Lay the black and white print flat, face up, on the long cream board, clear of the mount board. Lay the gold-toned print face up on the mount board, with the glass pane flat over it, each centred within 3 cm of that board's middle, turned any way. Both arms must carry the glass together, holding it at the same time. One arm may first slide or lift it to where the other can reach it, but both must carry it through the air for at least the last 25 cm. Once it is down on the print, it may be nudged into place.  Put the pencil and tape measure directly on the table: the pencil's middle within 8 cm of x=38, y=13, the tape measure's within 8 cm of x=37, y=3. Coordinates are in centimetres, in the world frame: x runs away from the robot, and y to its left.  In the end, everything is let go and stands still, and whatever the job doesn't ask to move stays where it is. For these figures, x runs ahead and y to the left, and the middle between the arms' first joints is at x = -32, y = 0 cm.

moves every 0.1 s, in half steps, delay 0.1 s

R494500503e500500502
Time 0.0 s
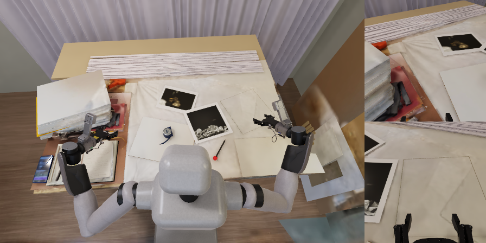C559 R613745401467560573593505537070e615745287 L404740380533559574591501459070e403743265

R477504509500494502500e497502508
R452506516502486504500e496504517
R428508525503480506500e493506525
R407508531503474508500e490506533
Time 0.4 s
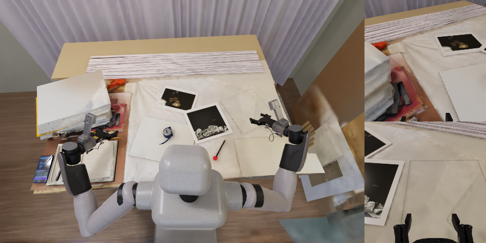C559 R607746403462559571590506543070e615745289 L404740380533559574591501459070e403743265

R387506533505468509500e489504542
R369504531505464509500e487504548
R354500527505462507500e484502554
R342494523507458507500e483500558
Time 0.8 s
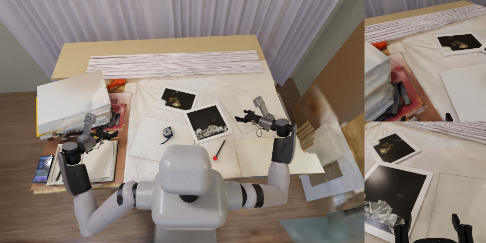C559 R587747409446555563579509560070e613746296 L404740380533559574591501459070e403743265

R334492513507456507500e481496563
R333490503507454507500e481490565
R332488492509454505500e481486565
R339490483508454503500e479482565
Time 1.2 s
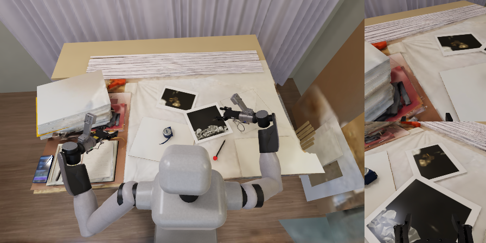C559 R549746411424549543553509584070e609745309 L404740380533559574591501459070e403743265

R346492472506454501500e480478567
R359494464506456499500e479472565
R372498459508458497500e481470561
R388504455505460495500e480468557
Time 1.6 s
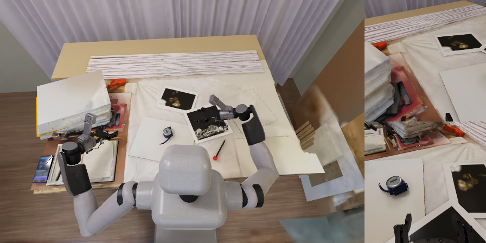C559 R519745404413546518523505597070e605741321 L404740380533559574591501459070e403743265

R404508455505464493500e482466552
R420508457505470493500e483466546
R437510461503474494500e486468538
R450514468503478494500e486472534
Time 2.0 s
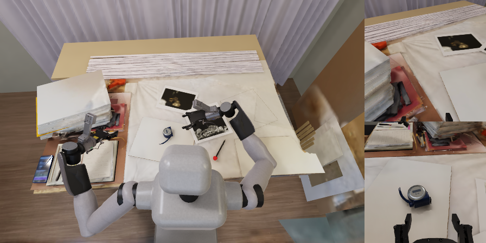C559 R501747394413549499499501600070e602735331 L404740380533559574591501459070e403743265

R463512474503482494500e489476527
R476510483501488494500e492482519
R487504491502492496500e495488513
R494500497e498496504
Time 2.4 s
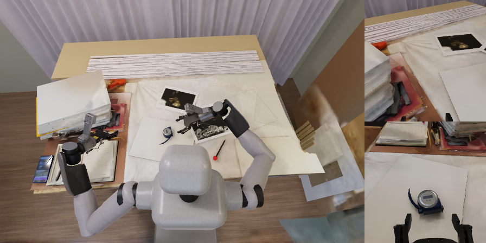C559 R494750390416553490488500599070e600730335 L404740380533559574591501459070e403743265

hold
hold
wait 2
R488502499
R475504497
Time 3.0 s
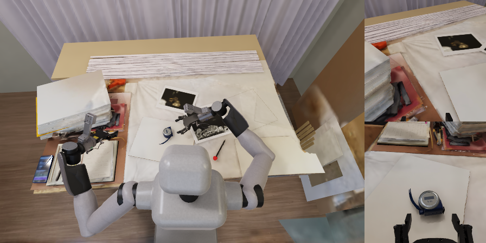C559 R493750389416553489487500599070e599730336 L404740380533559574591501459070e403743265

R457512491
R444520488
R444528486e477506511
R454530489e481502508
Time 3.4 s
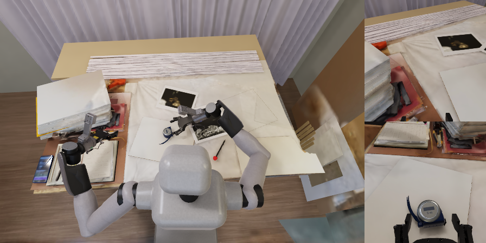C559 R484752388416553490487499599070e595732338 L404740380533559574591501459070e403743265

R469524496
R479522496
R488526497
R492528497
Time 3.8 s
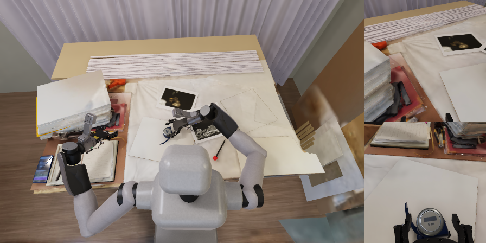C559 R479757387416553489487499599070e592732339 L404740380533559574591501459070e403743265

R494522499
R494516499
R496514498
R498514498
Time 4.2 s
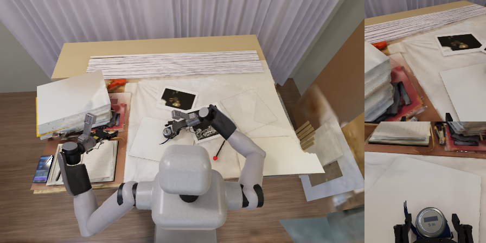C559 R477760387416553489487500599070e591734339 L404740380533559574591501459070e403743265

R498516500
R498516500
R500514498
R500508498
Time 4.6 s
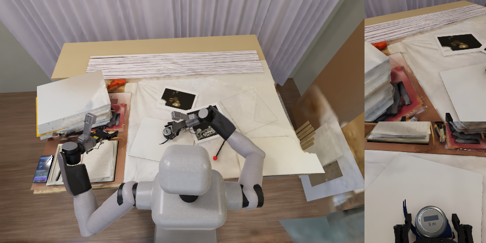C559 R477763387416553489487500599070e590734339 L404740380533559574591501459070e403743265

R500504500
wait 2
R500502500500502500494
R500502500500502500494
R500502498500500500487
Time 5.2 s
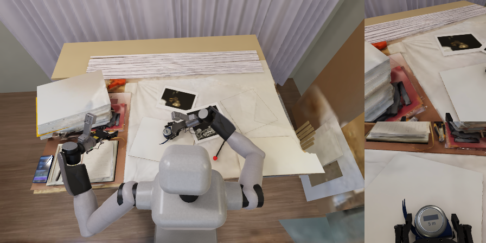C559 R477763387416553490487500599067e590735338 L404740380533559574591501459070e403743265

R502500500500500500487
R502500500500500500487
R502500498500500500487
R502500498500500500494
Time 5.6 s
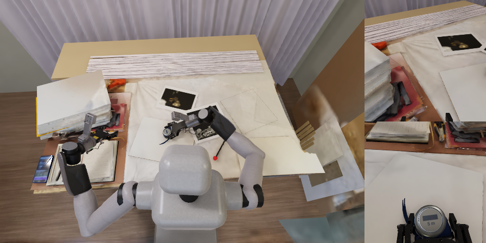C559 R477763387416553490488500599061e590735338 L404740380533559574591501459070e403743265

R502502500500500500494
R500500500500500500494
R500500500498500500504
R502486500
R502470500
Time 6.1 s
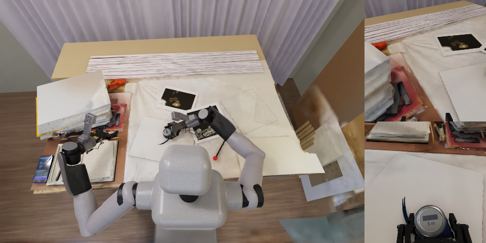C559 R477763387416553489488500599061e590735339 L404740380533559574591501459070e403743265

R500442500
R498426500
R498432500
R500446500
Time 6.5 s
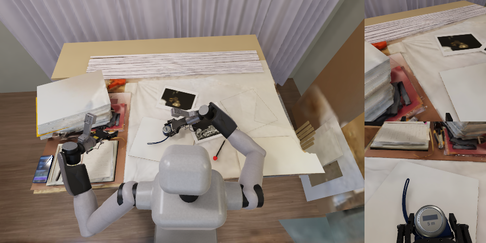C559 R477754387416553489488501599061e591732340 L404740380533559574591501459070e403743265

R500470500
R500486500
R500496498
R500496498
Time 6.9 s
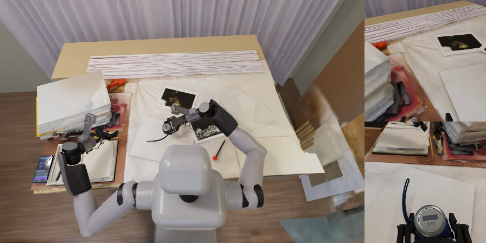C559 R477749387416553489488500599061e591730341 L404740380533559574591501459070e403743265

R500496498
R500496498
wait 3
R507494529502508502500e500502500
R528484605506532503500e498504498
R568476701511562507500e494508499
R625474763511586509500e490510499
R690486784507600507500e488512497
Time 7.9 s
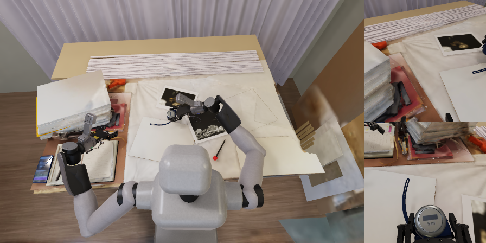C559 R487745415416550519518494598061e590731341 L404740380533559574591501459070e403743265

R630500664501560506500e490508499
R653518637495560507500e490510499
R718542658492580503500e486512498
R674538609492560501500e494508499
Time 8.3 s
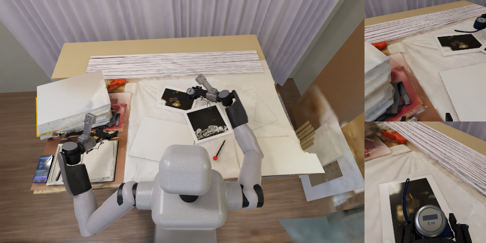C559 R522745455436547561567494574061e588733341 L404740380533559574591501459070e403743265

R642548562488546503500e494508497
R651558555488550503500e490508499
R635558539488542501500e496508496
R548530511494514501500e498504498
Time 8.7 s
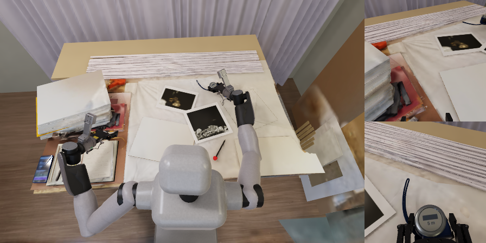C559 R555755470463552577590499544061e587734341 L404740380533559574591501459070e403743265

R502506502
hold
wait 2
R498506500
R498510500
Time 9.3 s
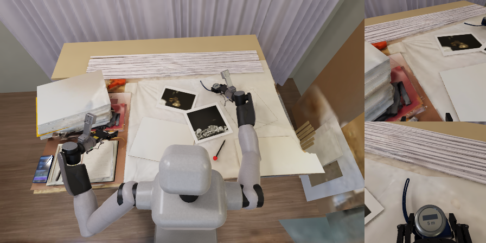C559 R559757471465553577591500541061e587734340 L404740380533559574591501459070e403743265

R500522500
R500526500
R500526498
R500520500
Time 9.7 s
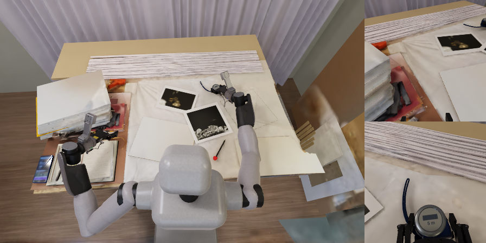C559 R558760471465553577591500541061e586735340 L404740380533559574591501459070e403743265

R502520500
R502514500
R502514500
R502514500
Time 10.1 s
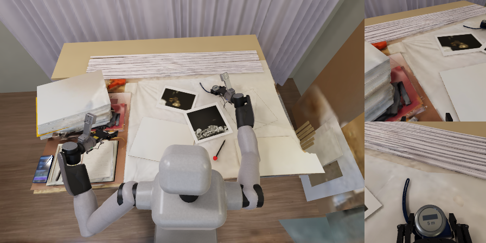C559 R558762471465553577591500541061e586736340 L404740380533559574591501459070e403743265

R502516500
R502514500
R500508500
R500506500
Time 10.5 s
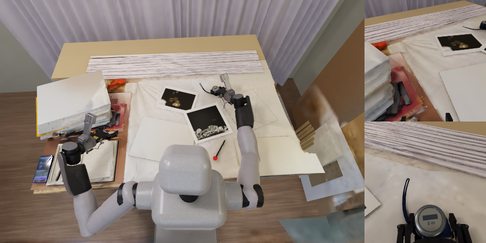C559 R559764471465553577591500541061e586736340 L404740380533559574591501459070e403743265

R502506500
R502504500
R502504500
R502504500
R502504500
R502504500
R502504500
hold
R500502498500500500514
R500502498500500500510
R500502500500500500507
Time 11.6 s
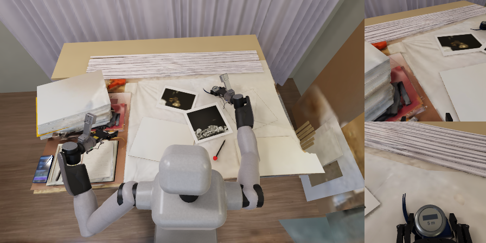C559 R558764471465553577591500541065e586736340 L404740380533559574591501459070e403743265

hold
hold
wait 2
R500486500
R500470498
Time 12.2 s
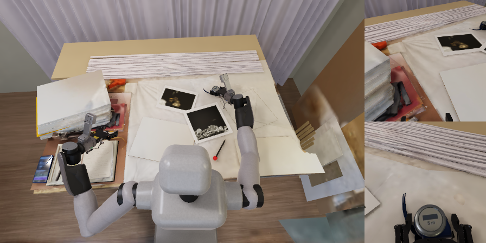C559 R559764471465553577591500541069e586736340 L404740380533559574591501459070e403743265

R500442500
R502428502
R500432502
R500446500
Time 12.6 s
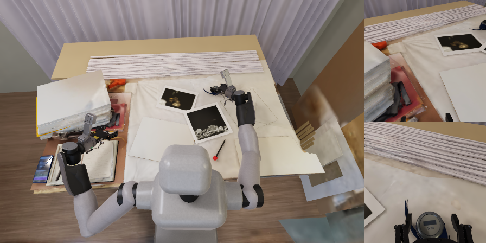C559 R558754471465553577591500541069e587734341 L404740380533559574591501459070e403743265

R502472500
R502488500
hold
hold
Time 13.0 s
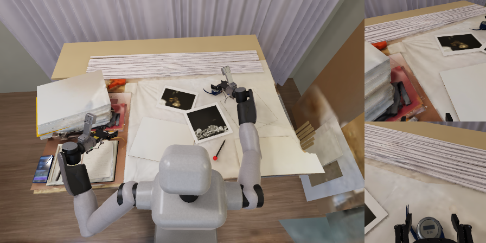C559 R558749471465553577591500541069e588732342 L404740380533559574591501459070e403743265

hold
R498488498504496500500e508498497
R489456491513484494500e527490493
R475422475524468485500e555478486
R459406446534450478500e580464475
R445426406531436472500e594454463
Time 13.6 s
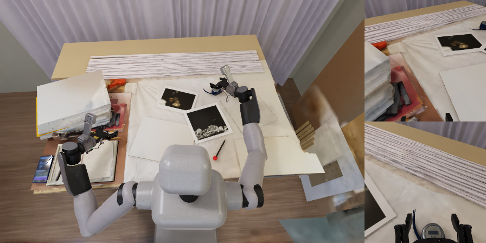C559 R553738467454545576582489556069e595729339 L404740380533559574591501459070e403743265

R441476358520426467500e601446448
R448524315510420465500e601440436
R470570282498420466500e596440424
R496594261487424471500e585440418
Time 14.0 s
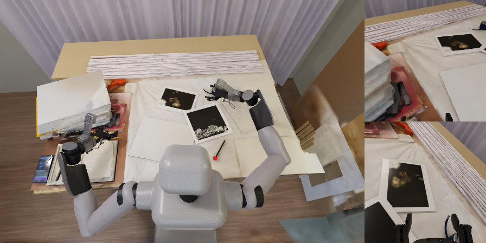C559 R540735435427549548536468587069e614719329 L404740380533559574591501459070e403743265

R520596262479432476500e569444415
R533578287478446484500e553452423
R531552335481462492500e535464439
R522532397487476495500e520478461
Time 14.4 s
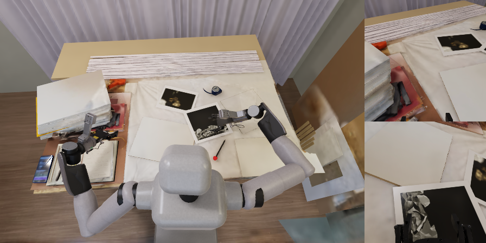C559 R542752390422562505489478597069e627709314 L404740380533559574591501459070e403743265

R511512460496490498500e506492485
R503502492
hold
hold
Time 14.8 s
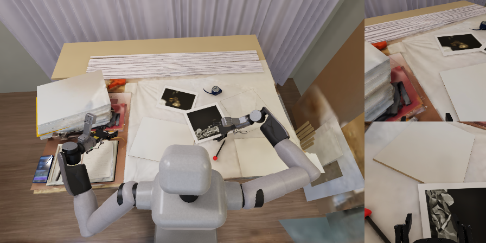C559 R545755381422563497482482597069e629707310 L404740380533559574591501459070e403743265

hold
L504500504e500502502
L516504512502504496500e499504510
L533506524503510492500e499508522
L548508535503516490500e498512534
L563508543503520488500e497512547
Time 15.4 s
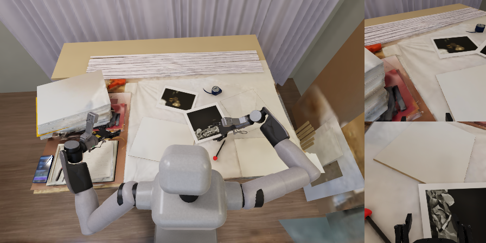C559 R545755381422563497482482597069e629707310 L408741383538557573589498455070e403744268

L578508549502524486500e496512555
L591506556504526485500e497512563
L599504557505530487500e498508569
L605502554503532490500e497504575
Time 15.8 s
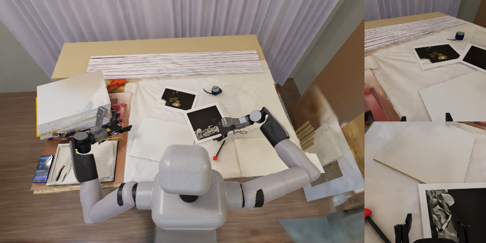C559 R545755381422563497482482597069e629707310 L425743393555551566580491440070e402746278

L611500551503532490500e497498577
L612498547503532492500e497494577
L605502540502530496500e497488575
L599502535502530498500e496482573
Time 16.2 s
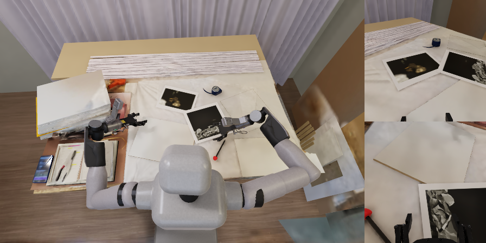C559 R545755381422563497482482597069e629707310 L447744403572546552564487424070e402746293

L590504530500528502500e498478571
L579506525500524504500e498476567
L569504520500522504500e499474559
L554508516499518506500e498472551
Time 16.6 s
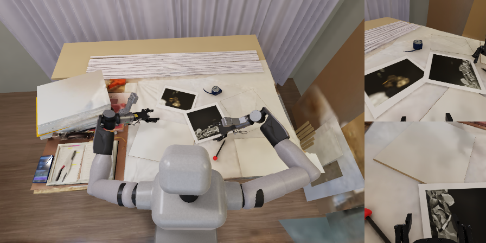C559 R545755381422563497482482597069e629707310 L465745408580546538548488413070e401742306

L544508513499516506500e497474543
L531508510501512506500e498478534
L521506508501508506500e499482524
L511502505e498488514
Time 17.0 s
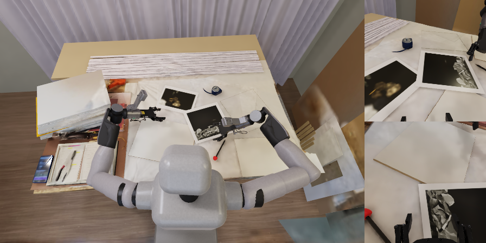C559 R545755381422563497482482597069e629707310 L473747410582549530540489409070e401737314

L504500504e499494506
hold
hold
hold
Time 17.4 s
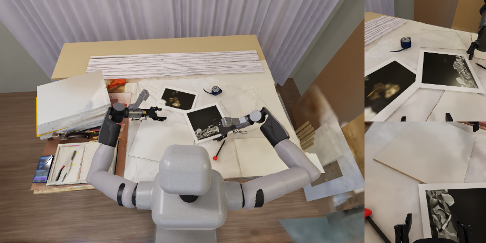C559 R545755381422563497482482597069e629707310 L474748411581550529539490409070e401736316

hold
L507500505500502498500e503500508
L528504517497502494500e513500523
L562510529495504489500e529502541
L595514537492508485500e543500559
L618516545490510485500e557494576
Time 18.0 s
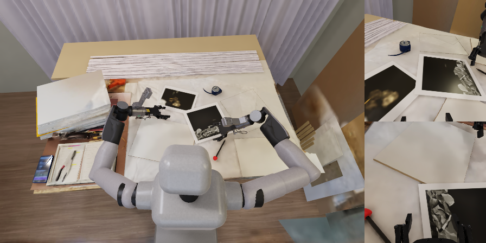C559 R545755381422563497482482597069e629707310 L482749415585546526537485408070e405736321

L633516549491510489500e566482585
L639516548493508495500e573470586
L634516547496508502500e574458584
L622514546499506508500e576450580
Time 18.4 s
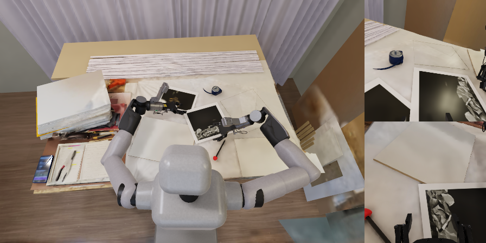C559 R545755381422563497482482597069e629707310 L508753425589542519530477408070e417732337

L602508544503504512500e570446568
L579504539506502513500e561448553
L554500532505500511500e547458537
L531498521503500508500e531472521
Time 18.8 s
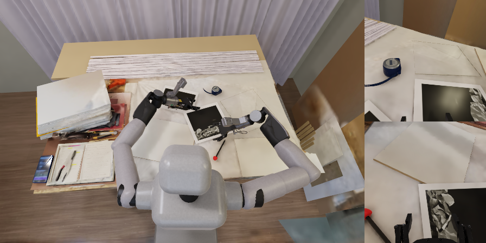C559 R545755381422563497482482597069e629707310 L525755433587547518530480407070e429723348

L511500509e513488509
L504500502
hold
hold
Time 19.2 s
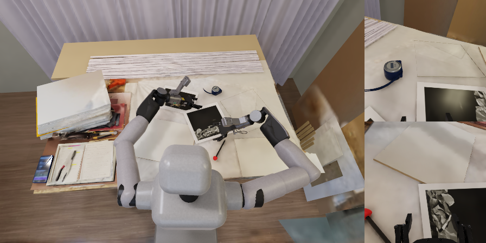C559 R545755381422563497482482597069e629707310 L529754435585549519531482407070e433720351

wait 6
R500506502500500500477 L500508504500500500476
R502514504500498500477 L503514508500500500476
R502524504498498498485 L503522508500500500484
R502530502 L501526506
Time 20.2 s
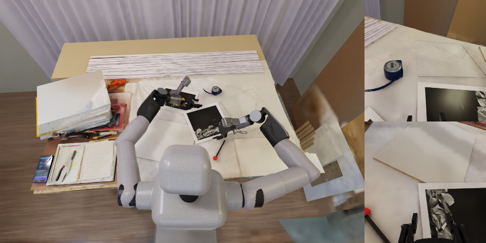C559 R545756381422563497481482597048e629707310 L529756436585549519531482407048e435720351

R502528502 L500530504
R502518502 L498522500
R500516502 L500518500
R500520502 L500520500
